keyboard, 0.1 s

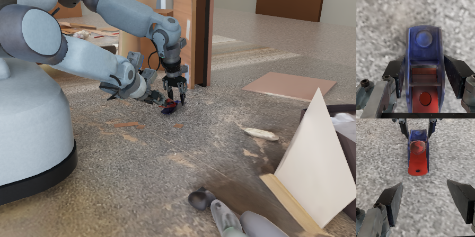R -67 436 1124, 36 60 71, 90 -1 -45, 56. L 0 483 1267, 12 96 23, 87 1 -49, 44. Camera 507, 0 40 92, 100 0 0

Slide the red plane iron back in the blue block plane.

R> d4 f7 w7 x1 L> a1 f4 q1 x44
